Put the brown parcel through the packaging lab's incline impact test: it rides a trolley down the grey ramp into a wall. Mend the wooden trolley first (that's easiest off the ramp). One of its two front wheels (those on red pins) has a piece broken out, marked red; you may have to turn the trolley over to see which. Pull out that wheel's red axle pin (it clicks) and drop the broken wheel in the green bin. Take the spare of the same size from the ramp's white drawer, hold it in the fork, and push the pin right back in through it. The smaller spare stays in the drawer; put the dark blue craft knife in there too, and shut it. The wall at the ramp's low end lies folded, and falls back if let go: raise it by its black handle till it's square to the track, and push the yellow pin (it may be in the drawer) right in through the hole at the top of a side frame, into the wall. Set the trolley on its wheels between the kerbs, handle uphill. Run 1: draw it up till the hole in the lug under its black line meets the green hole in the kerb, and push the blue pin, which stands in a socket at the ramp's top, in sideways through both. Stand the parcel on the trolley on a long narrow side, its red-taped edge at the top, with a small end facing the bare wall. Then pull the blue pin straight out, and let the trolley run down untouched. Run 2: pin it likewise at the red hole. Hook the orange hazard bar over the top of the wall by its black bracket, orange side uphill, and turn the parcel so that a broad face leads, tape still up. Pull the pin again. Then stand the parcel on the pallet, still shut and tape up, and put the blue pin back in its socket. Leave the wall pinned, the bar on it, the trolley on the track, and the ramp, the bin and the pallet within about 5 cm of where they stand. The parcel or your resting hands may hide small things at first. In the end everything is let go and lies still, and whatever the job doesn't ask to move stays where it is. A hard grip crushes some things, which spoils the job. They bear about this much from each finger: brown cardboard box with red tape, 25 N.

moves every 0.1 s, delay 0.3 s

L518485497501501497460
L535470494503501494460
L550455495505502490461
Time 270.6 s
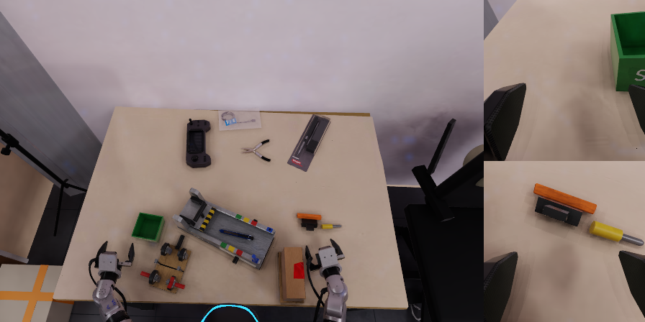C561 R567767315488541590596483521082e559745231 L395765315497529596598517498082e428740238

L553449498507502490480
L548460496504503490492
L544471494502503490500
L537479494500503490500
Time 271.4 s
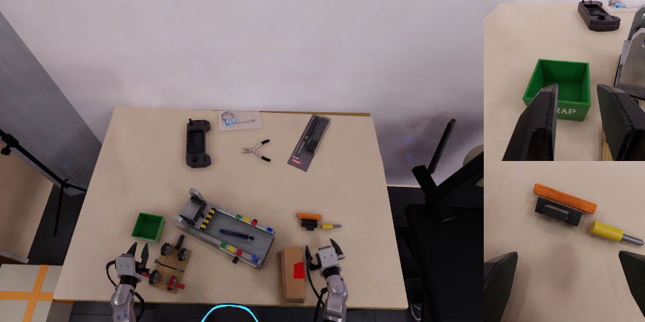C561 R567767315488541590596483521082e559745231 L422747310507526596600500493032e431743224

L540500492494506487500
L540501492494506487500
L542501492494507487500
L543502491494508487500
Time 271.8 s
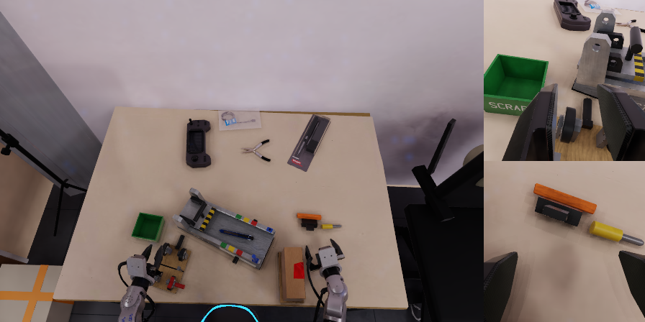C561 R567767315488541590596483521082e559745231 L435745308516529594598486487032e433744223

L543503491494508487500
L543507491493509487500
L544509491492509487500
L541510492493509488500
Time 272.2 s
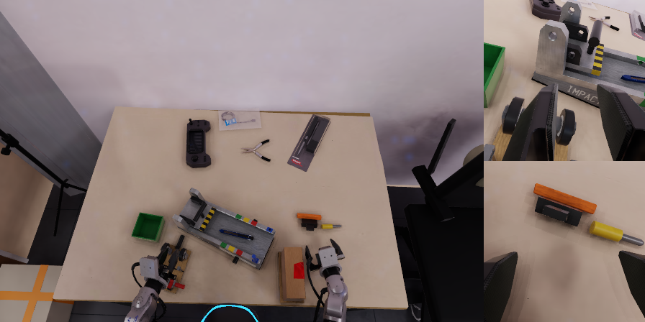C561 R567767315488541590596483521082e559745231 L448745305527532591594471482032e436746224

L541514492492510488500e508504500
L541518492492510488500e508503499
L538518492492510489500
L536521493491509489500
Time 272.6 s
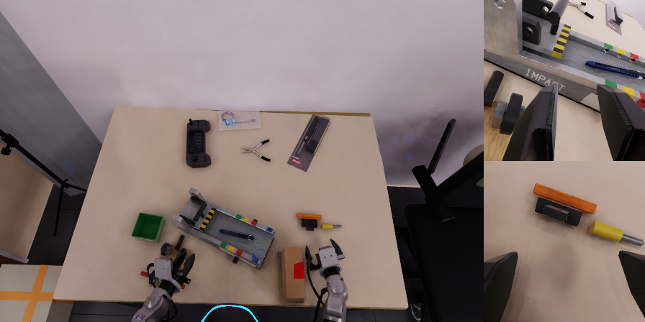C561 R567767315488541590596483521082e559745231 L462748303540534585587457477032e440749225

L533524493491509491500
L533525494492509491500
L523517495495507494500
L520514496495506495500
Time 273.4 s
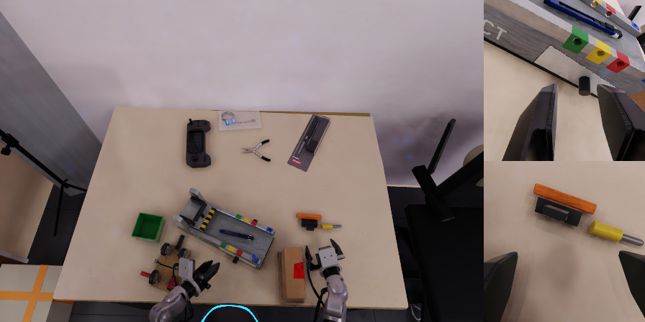C561 R567767315488541590596483521082e559745231 L481761298560538570573438471032e445751226

L514506497497503496500
L512506497498503496500
L511505497498503496500
L511505498498503497500
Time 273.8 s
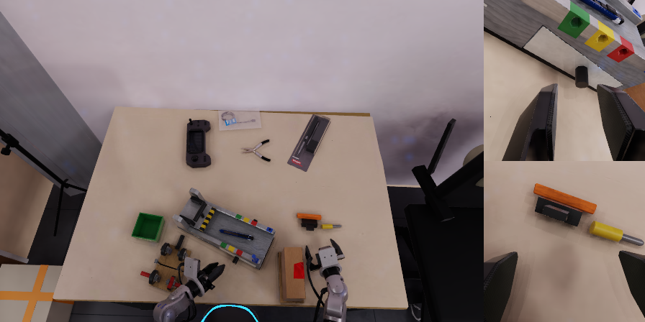C561 R567767315488541590596483521082e559745231 L485764297565539565569434470032e446751226

L511503498499503497500
L509501498499502498500
L507500498
L506499499
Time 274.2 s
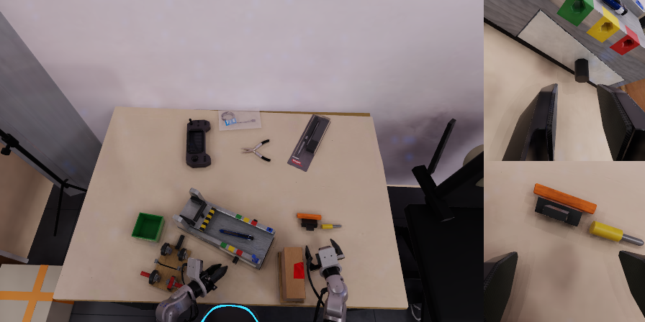C561 R567767315488541590596483521082e559745231 L487766297567539563567432470032e447752227

L506499499
L505499499
L505499498
L504499499
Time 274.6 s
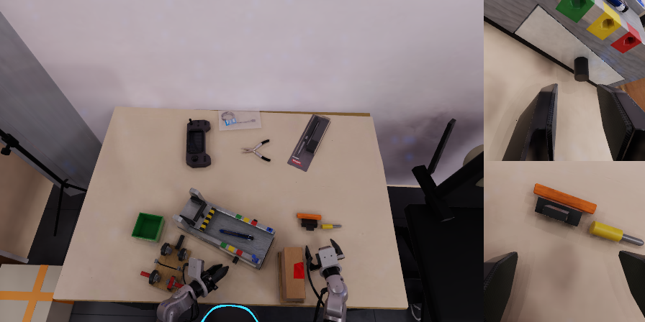C561 R567767315488541590596483521082e559745231 L488767297568539563567432470032e447752227

L503499499
L502499499
hold
hold
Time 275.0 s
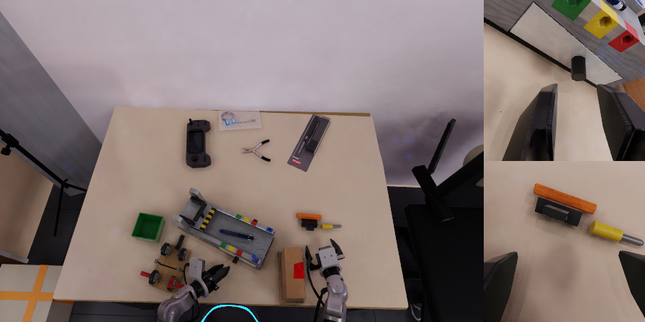C561 R567767315488541590596483521082e559745231 L489767296568538562566431470032e447752227

hold
L511505507
L522511513500501500500
L521514516
L515513512
L508509509
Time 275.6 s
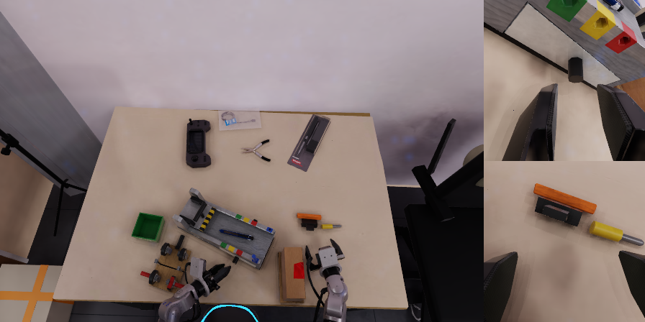C561 R567767315488541590596483521082e559745231 L491767298569537562565430469032e448752228

L506506507
L503504505
L501503503
L500502502501500501469
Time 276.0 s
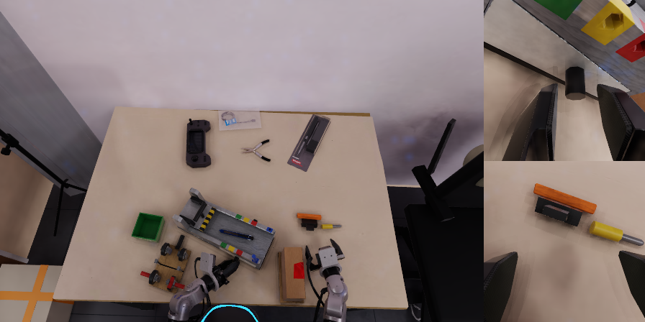C561 R567767315488541590596483521082e559745231 L497770301570538561565431469032e452754232

L500500502501500500469
L500500501501500500482
L499501501500499501486
L500501501500500501486
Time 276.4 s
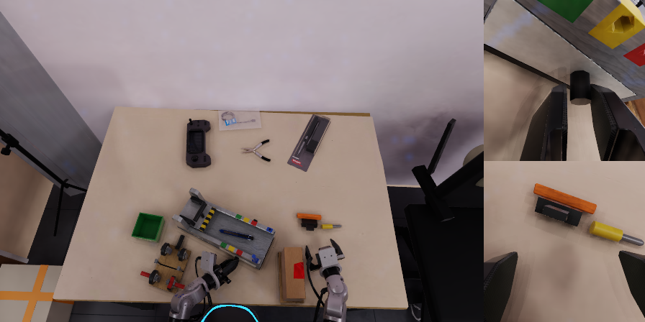C561 R567767315488541590596483521082e559745231 L497771302569538561565431469017e452754233

L499501501500500501486
L497501496500501500490
L495500490500501499490
L492499480
L489500472
L487500468498500500490
L487500468
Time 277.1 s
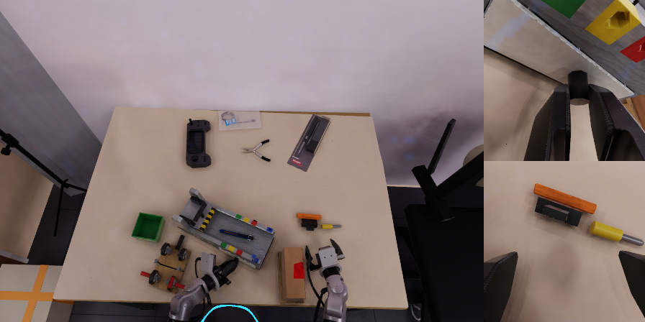C561 R567767315488541590596483521082e559745231 L496771301570537561565431469016e451753231

L488500470
L488499471500503499490
L490499476502505498490
L492499480503504498490
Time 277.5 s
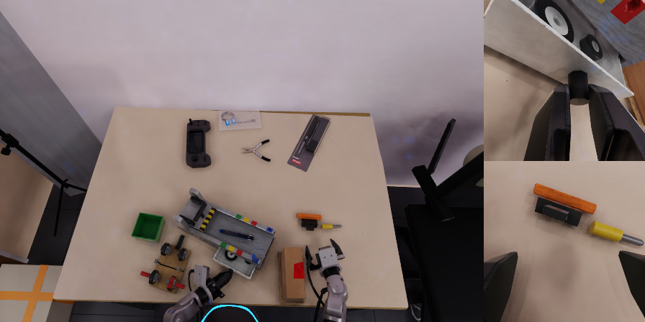C561 R567767315488541590596483521082e559745231 L492771291569538562565430470016e448751221

L495499485501501499490
L496499488498498500490
L498499492496498501490
L499499495497499500490
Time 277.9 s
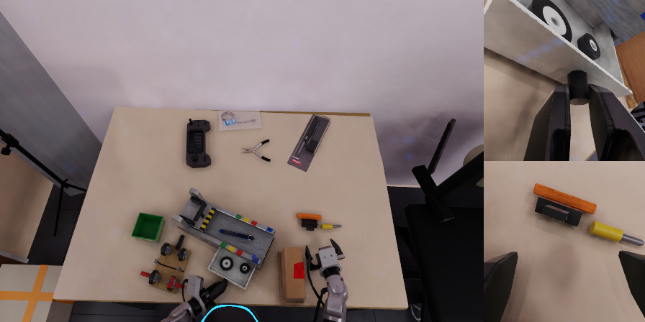C561 R567767315488541590596483521082e559745231 L488771284571535560563430467016e445747214

L500499496498500499516
L500499497500501498516
L500499497500501498513
L499500498
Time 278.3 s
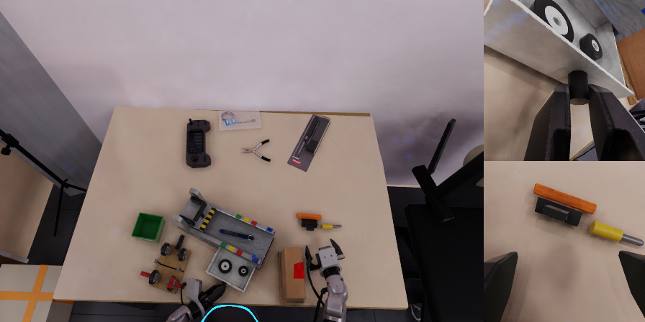C561 R567767315488541590596483521082e559745231 L487771282570538561565430469016e445746211

L499500498
hold
hold
L497498496
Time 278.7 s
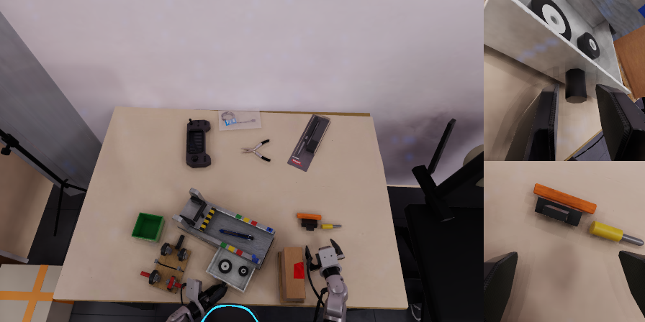C561 R567767315488541590596483521082e559745231 L487770281570537561564429469030e445746211

L494496494
L492495494
L493494495
L494495495
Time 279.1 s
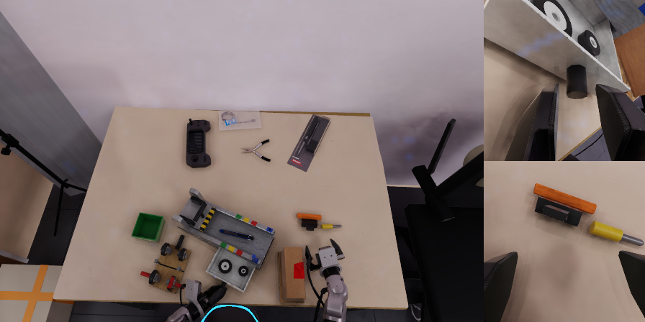C561 R567767315488541590596483521082e559745231 L486770280571537560563429469030e445745210

L494495496
L494495496
L495496497
L497498498
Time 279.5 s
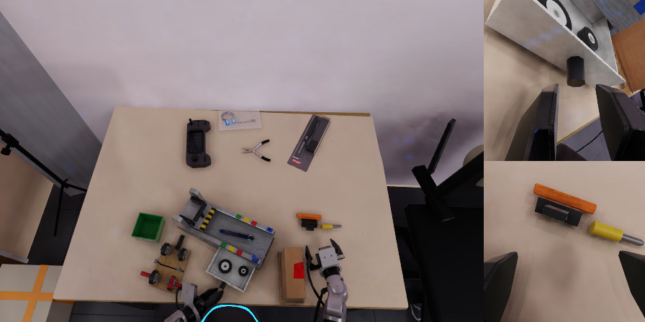C561 R567767315488541590596483521082e559745231 L484769278571537560563429469030e443743208

hold
hold
hold
hold
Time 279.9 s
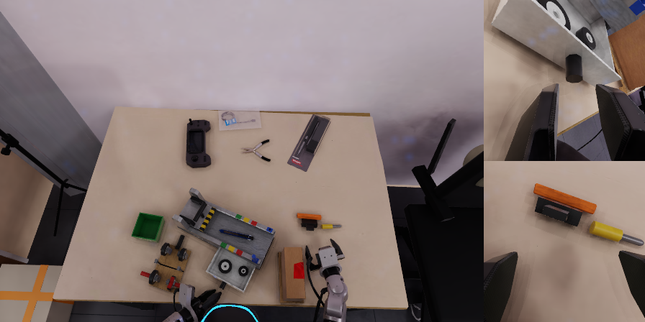C561 R567767315488541590596483521082e559745231 L483768277571537560563429469030e443742207

L501483499507499494525
L504467498512498489525
L506461500516499490515
L508463503518501493500
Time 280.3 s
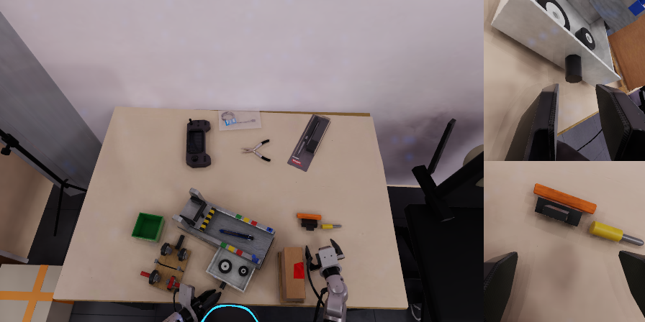C561 R567767315488541590596483521082e559745231 L483768277571535561562429468035e443742206

L510475506518505501500
L511485507518508507500
L513492508517510511500
L512494508517510512500
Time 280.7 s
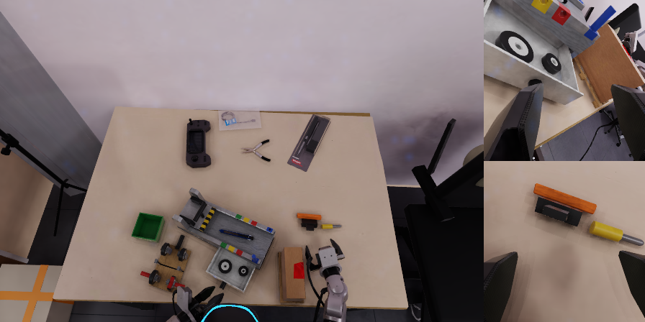C561 R567767315488541590596483521082e559745231 L485756277574517565555429456054e444740204

L512495509517510513500
L511496509517510513500e486506521
L511496509517510513500e486505522
L511497508517510513500
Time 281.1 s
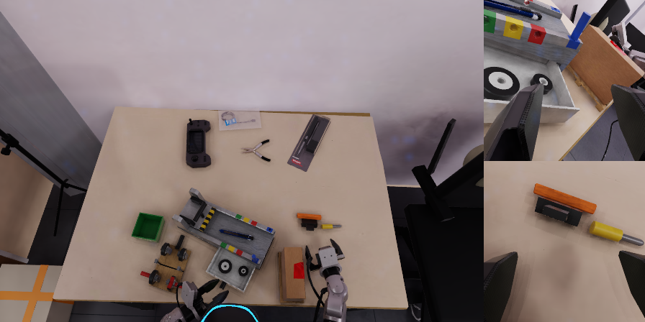C561 R567767315488541590596483521082e559745231 L488752280579512560556447436054e442743209

L510496509517509512500
L509496509517509513500
L508495510517508513500
L507495510517508514500
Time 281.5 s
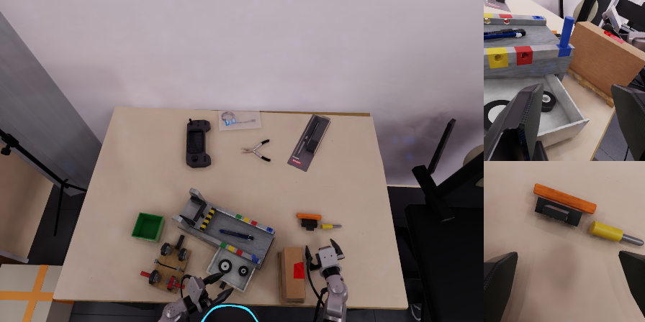C561 R567767315488541590596483521082e559745231 L492749283585512552553470421054e438745217

L506495511518508513500
L505495511518508513500
L504495512518507513500
L504494512519507514500
